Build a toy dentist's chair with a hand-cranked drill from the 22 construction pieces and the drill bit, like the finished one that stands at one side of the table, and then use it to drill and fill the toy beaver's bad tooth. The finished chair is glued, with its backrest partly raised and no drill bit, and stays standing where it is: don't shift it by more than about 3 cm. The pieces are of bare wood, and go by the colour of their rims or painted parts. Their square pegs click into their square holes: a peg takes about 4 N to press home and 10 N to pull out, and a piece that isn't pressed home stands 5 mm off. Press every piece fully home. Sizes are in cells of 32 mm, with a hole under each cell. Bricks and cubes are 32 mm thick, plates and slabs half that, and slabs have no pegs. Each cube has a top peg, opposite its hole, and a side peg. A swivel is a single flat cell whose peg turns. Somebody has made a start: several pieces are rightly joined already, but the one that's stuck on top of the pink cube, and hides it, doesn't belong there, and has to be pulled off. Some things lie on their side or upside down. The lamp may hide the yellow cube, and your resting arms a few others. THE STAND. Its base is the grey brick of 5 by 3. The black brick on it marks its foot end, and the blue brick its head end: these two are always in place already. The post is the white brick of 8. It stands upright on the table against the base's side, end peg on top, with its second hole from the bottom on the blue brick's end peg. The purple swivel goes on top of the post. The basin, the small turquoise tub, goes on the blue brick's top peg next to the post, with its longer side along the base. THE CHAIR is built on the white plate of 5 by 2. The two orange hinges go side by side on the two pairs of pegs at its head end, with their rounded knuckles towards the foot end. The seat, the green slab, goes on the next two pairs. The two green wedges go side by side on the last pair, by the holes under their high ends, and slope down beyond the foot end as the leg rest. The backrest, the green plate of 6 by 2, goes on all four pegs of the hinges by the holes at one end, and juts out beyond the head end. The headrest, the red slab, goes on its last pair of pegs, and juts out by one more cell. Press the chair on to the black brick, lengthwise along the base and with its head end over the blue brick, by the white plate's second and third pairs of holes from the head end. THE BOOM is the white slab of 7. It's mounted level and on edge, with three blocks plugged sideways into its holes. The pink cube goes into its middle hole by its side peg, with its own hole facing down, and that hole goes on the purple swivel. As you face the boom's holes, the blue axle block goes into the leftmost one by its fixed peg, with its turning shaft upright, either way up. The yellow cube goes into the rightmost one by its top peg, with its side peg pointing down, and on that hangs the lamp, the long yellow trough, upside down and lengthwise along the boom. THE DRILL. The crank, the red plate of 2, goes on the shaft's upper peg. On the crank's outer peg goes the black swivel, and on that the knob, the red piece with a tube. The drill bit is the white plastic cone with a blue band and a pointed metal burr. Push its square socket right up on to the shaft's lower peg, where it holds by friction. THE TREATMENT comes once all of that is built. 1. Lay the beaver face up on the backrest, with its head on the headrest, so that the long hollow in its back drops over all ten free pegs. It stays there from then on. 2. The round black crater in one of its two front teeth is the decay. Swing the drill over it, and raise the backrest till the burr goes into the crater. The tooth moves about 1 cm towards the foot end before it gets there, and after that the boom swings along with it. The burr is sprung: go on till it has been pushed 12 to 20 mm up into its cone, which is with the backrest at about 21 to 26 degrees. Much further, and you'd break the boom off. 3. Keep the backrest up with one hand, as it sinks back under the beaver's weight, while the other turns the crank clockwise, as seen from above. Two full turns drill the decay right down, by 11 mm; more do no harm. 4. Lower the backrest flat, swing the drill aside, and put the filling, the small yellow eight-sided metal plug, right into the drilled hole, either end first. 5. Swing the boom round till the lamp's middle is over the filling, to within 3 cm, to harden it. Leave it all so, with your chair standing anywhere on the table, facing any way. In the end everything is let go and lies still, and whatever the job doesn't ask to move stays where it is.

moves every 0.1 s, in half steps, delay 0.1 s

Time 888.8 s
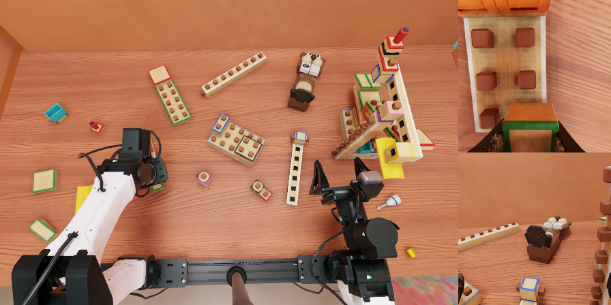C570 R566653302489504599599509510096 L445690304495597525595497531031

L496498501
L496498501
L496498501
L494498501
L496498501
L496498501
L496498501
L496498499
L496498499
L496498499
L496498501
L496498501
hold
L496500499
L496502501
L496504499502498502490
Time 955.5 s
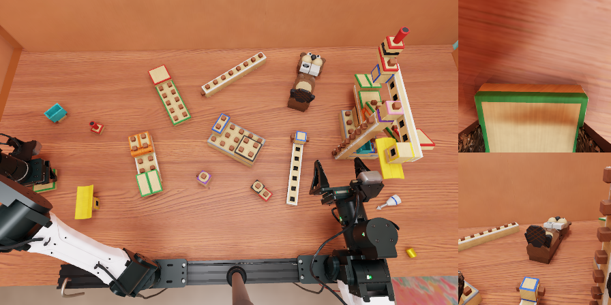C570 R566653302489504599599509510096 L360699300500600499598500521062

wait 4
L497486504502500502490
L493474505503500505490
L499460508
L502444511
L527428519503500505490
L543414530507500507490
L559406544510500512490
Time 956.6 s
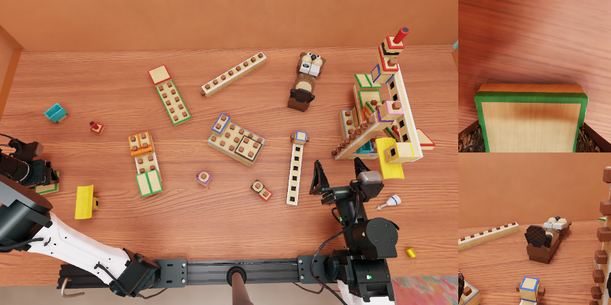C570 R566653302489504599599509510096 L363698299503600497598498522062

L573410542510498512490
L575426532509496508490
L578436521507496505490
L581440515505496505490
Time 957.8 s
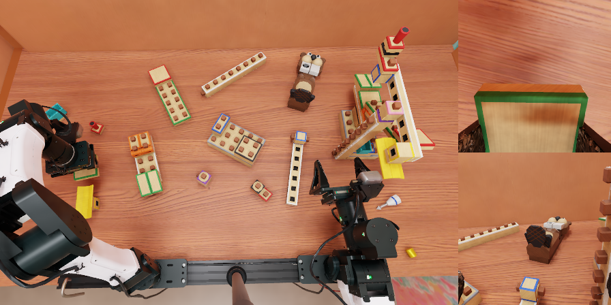C570 R566653302489504599599509510096 L402680306500600499597501524062

L586472520507492503490
L583476524508492501490
L583480522508490501490
L583480524508490501490
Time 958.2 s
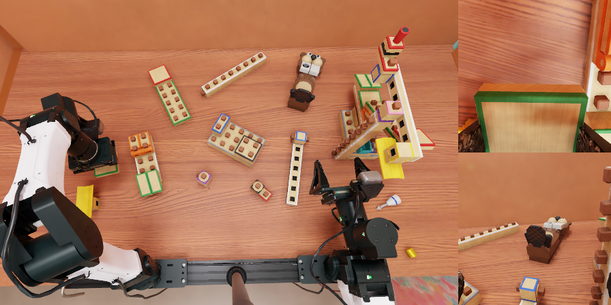C570 R566653302489504599599509510096 L416680308500600499597500525062

L573478524510490502490
L566482518508490501490
L559484513508490500490
L553486510508494500490
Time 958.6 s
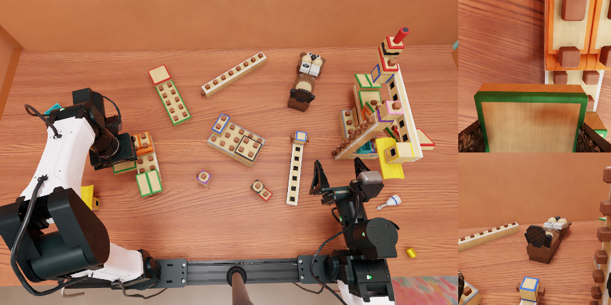C570 R566653302489504599599509510096 L427680311500600498596500528062

L537482509508494500490
L531484508508496501490
L529486507508498501490
L529488506508498501490
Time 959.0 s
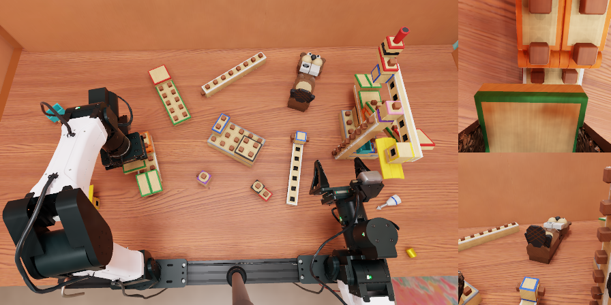C570 R566653302489504599599509510096 L433682311500600498595500530062

L526486505508498500490
L517488505508500500490
L515492507508500500490
L513494507508502500490
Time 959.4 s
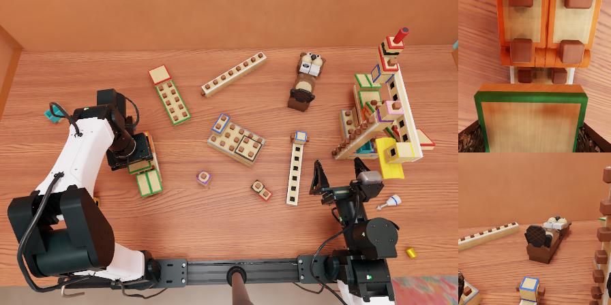C570 R566653302489504599599509510096 L435683311500600498595500532062

L511494504508502501490
L511492504506502501490
L509488504506502501490
L509484506506504499490
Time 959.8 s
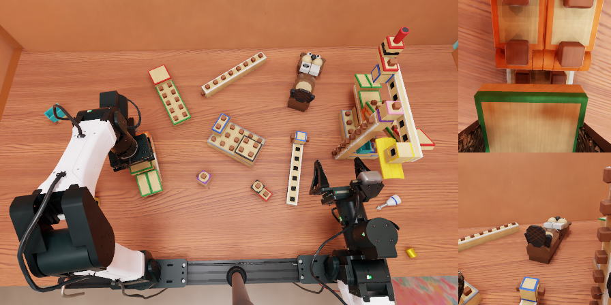C570 R566653302489504599599509510096 L436685311500600499595500532062

L509484506506504499490
L509484506506504499490
L507484505506504501490
L507484505506504501490
L507484505506504501490
L509484506506504499490
L509484506506504499490
L507484505506502499490
L505484505506502501490
L505484505506502501490
L505484505506502501490
L505484505506502499490
L507484505506502499490
L505486505506502499490
L505486505
L504486503
L504486503
L504488503
L504488503
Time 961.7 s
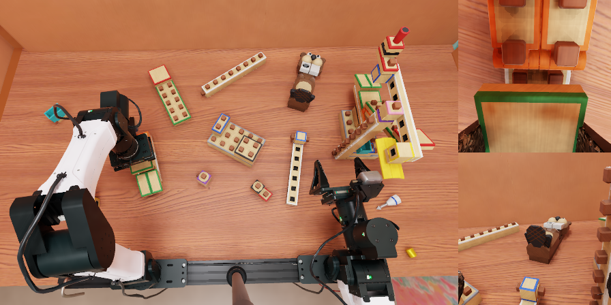C570 R566653302489504599599509510096 L436684312500600499595500532062

L504490503
L504488503
L504490503
L504490503
L504496503502502500490
L504504503
L504508501500502498490
L504512499
L506514501
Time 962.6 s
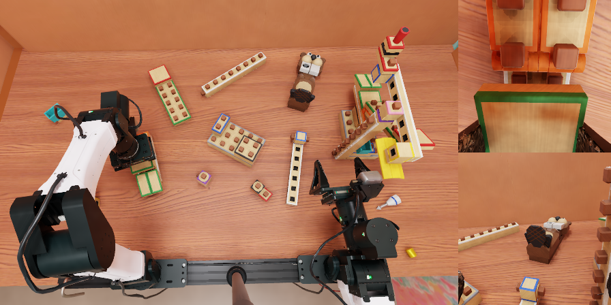C570 R566653302489504599599509510096 L436685312500600500595500532062

L504516503
L506516503500502498490
L506516503
L506512501
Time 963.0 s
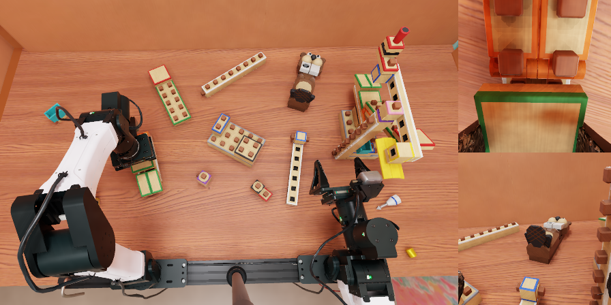C570 R566653302489504599599509510096 L436686313500600502595500532062

L506510501
L506508499
L506508499
L506508499
L506508499
L506508499
L506508499
L506506499
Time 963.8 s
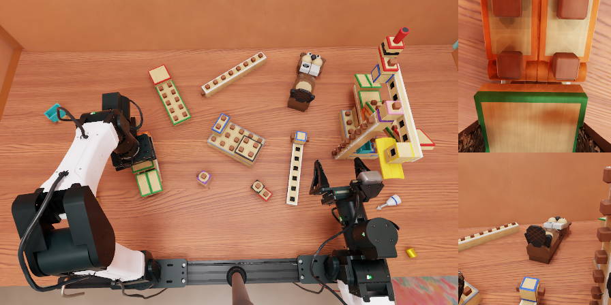C570 R566653302489504599599509510096 L436687313500600501595500532062

L504504499
L504502501
L504502501
L504504499500504498490
L504506499
L505506497
L505506497
L505506497
L505504497
L505504497
L505504497
L505506497
L505504497
L505504497
L505504497
L505504497
L505504497
L505504497
L505504497
L505504497
L505504497
L505504497
L505506497
L505504497
L505504497
L505504497
L505504497
L505504497
L505504497
L505504497
L505504497
L505504497
L505504497
L505504497
L505504497
L505504497
L505504497
L505504497
L505504497
L507510497
L507516497
L507518497498506498490
L507522497498506498490
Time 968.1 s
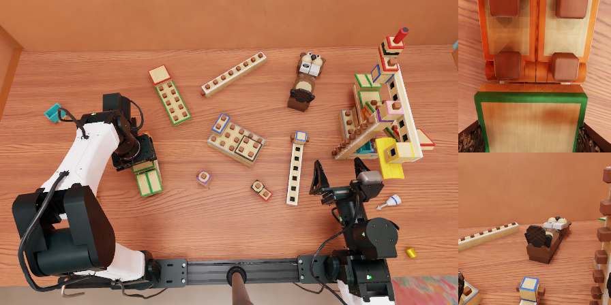C570 R566653302489504599599509510096 L437687313500600502595500531062

L507528497496506497490
L507528497496506497490
L507526497496506497490
L507526497496506497490
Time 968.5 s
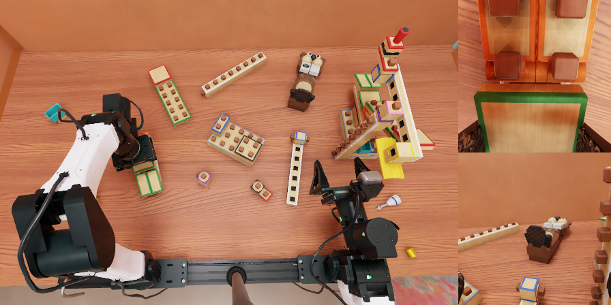C570 R566653302489504599599509510096 L437687313500600503595500531062

L507526497494504497490
L507526497494504497490
L507526497494506497490
L507526497494506497490
L507526497494504497490
L505516497496504497490
L504504499498504498490
L502494498500502498490
L502482500
L504480501
L506480503
L505480507
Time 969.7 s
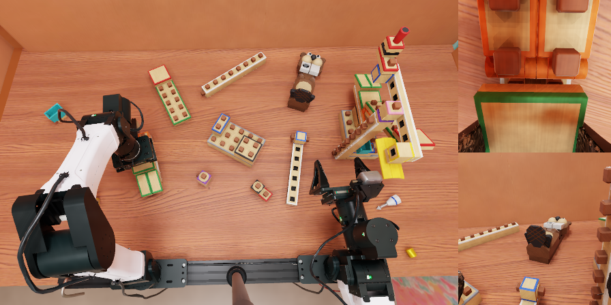C570 R566653302489504599599509510096 L437687312500600502595500531062

L505480507
L504480509
L502480509
L502480509
L502480509
L502480509
L502480509
L502480511506500499490
L502480513508500501490
